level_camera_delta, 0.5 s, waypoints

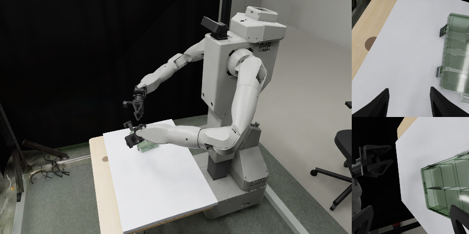R -252 970 1436, 0 37 -93, -3 93 37, 90. L -262 992 1187, -43 75 50, 75 0 66, 49. Camera 1131, 0 56 83, 100 0 0

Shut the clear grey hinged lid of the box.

done
